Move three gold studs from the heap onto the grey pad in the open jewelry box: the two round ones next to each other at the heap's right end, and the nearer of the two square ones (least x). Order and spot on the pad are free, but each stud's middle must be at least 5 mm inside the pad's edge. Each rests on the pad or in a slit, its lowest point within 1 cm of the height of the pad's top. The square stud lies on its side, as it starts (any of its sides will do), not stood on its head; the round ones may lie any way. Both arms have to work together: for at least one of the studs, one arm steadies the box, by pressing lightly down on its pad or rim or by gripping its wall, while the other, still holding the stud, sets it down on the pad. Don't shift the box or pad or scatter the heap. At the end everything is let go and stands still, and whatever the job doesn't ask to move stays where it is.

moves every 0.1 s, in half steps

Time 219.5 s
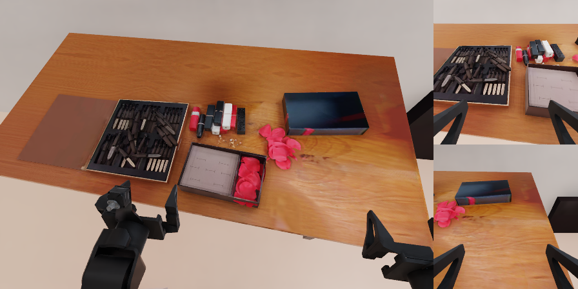C561 R575612270513536592599501486099e568609149 L457613288509538592599503489099e432609170

L516504514492502501460
L534506525484504502460
L553500545482506503460
L568500551478506501460
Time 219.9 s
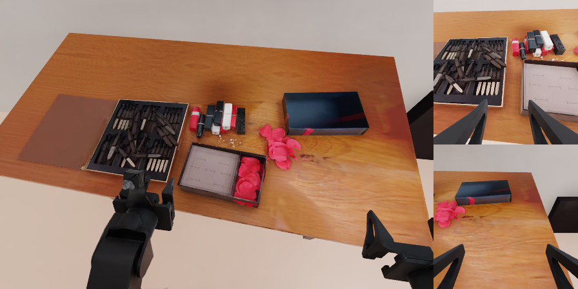C561 R575612270513536592599501486099e568609149 L463615292509551585599504487041e435609178

L552504537484504500465
L552504537484506500481
L554514538474506504500
L557508544480506501500
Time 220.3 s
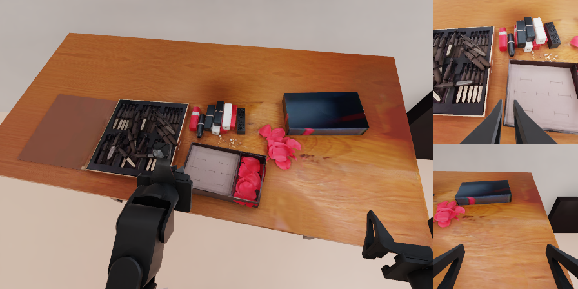C561 R575612270513536592599501486099e568609149 L472617299511564576598504483014e441609192

L561500545482506501500
L558514540474506504500
L558512540478506501500
L559506544480506501500
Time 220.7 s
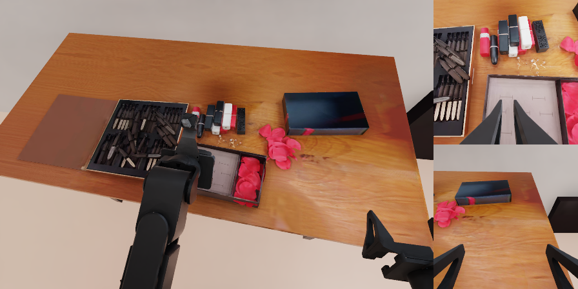C561 R575612270513536592599501486099e568609149 L482618307512576564598502479014e448605207

L559514542474506504500e526466583
L557512540478506503500e520464578
L558512540478508503500
L558524538472506504500
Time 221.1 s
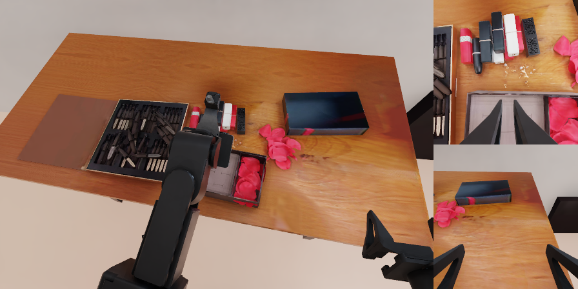C561 R575612270513536592599501486099e568609149 L491621315511586550597502476014e452598221

L560520536476506502500
L557524532476508502500
L546536525476506504500e522446566
L542538522476504504500e520444564
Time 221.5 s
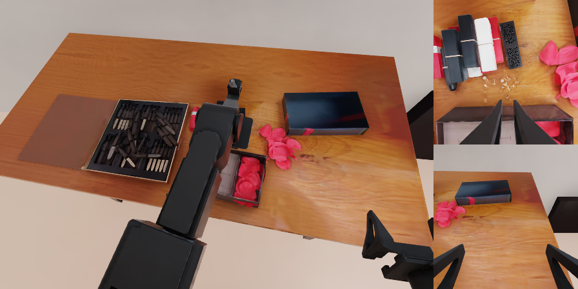C561 R575612270513536592599501486099e568609149 L501625321512593535596498472014e459589234

L522524513487504506500
L519522507488502502500
L521524507488504502500
L526522508488504502500
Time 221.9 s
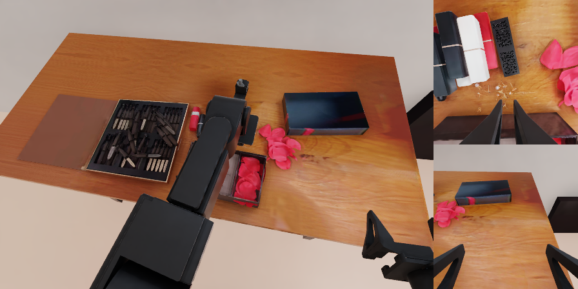C561 R575612270513536592599501486099e568609149 L503629324510596528596499471014e461582241

L524512511492502499500
L517510504494502499500
L510514499
L508516499e495492507
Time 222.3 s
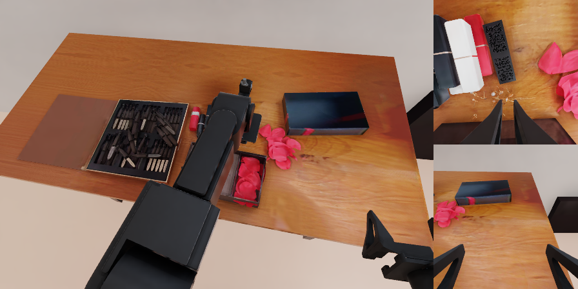C561 R575612270513536592599501486099e568609149 L506632325511596524595497470014e463578244

L510514499e493492507
L499512504505502503500
L497510505
L494508501
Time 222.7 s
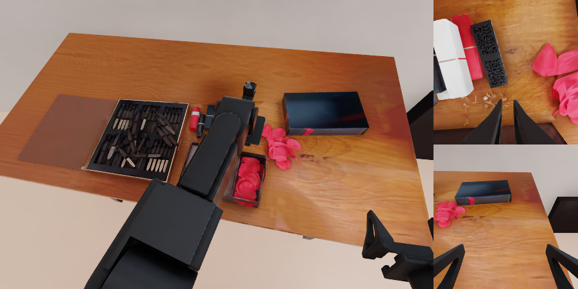C561 R575612270513536592599501486099e568609149 L508633325511596526595497469014e463578244

L494506499
L494506499
L494504501
L494504501
L496504501
L498504498
